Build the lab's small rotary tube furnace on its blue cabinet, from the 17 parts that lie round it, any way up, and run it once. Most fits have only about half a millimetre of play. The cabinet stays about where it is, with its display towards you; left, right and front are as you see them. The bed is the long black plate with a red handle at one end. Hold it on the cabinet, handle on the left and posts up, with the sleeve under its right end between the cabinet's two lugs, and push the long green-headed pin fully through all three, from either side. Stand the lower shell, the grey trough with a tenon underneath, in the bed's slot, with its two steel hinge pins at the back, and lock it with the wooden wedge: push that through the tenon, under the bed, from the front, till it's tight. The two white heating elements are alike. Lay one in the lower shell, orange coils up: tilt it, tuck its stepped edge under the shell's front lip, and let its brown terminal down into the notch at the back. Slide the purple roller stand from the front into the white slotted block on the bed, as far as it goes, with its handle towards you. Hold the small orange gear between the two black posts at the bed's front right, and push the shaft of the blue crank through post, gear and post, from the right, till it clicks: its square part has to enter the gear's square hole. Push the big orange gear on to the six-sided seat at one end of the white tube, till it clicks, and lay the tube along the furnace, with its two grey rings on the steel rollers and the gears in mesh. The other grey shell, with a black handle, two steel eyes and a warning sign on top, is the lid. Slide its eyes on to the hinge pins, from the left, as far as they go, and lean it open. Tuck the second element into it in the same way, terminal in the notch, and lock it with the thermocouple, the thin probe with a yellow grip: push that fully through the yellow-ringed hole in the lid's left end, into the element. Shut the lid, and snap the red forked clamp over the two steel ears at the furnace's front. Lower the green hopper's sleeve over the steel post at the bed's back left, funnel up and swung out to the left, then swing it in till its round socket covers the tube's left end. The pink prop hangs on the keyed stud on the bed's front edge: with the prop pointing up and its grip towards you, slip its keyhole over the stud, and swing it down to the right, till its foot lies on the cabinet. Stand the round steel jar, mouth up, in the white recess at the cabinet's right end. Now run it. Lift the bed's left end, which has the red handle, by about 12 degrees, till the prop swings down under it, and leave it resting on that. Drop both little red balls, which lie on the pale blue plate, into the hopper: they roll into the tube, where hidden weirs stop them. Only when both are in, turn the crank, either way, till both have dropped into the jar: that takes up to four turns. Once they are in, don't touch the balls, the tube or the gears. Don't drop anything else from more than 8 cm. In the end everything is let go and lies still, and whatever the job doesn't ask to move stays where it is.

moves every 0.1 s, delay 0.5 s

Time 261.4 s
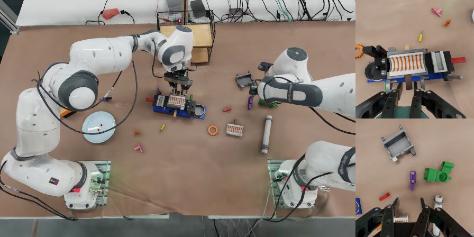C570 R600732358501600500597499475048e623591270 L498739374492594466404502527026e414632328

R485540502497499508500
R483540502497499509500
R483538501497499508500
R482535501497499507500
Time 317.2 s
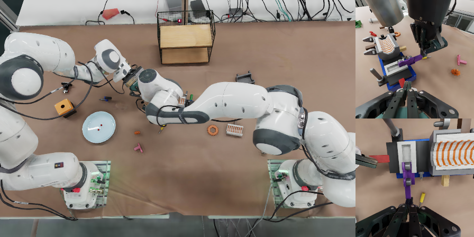C570 R468745341499600491597498474000e573639299 L456743368553570452435499424000e380613324

R502502509 L502513508
R501502508 L502513508
R501502507 L502513508
R501502506 L502513508
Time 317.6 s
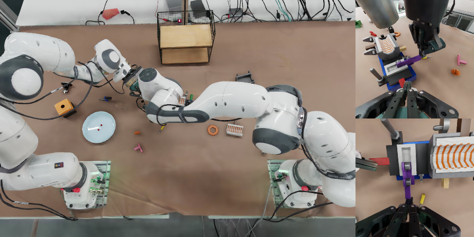C570 R468745342499600491596498473000e573639300 L456743368553570452435499424000e380613324

R501503505 L502513508
R501503505 L502513508
R501503505 L502513508
R500502504 L502513508
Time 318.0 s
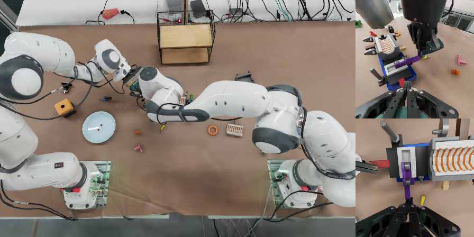C570 R468745343500600491596498473000e573639300 L456743368553570452435499424000e380613324

R499501503 L502513508
L502513508
L502513508
L502513508
